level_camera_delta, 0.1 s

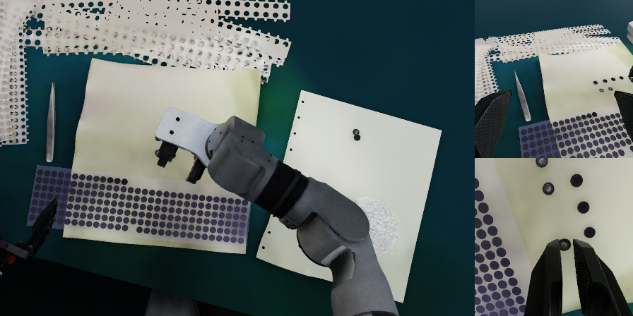R -54 829 152, -32 94 10, 39 4 92, 10. L -279 707 80, 38 31 87, 92 -6 -38, 82. Camera 864, 0 98 17, 100 0 0

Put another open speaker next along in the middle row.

R478511503503509500497 L500500500
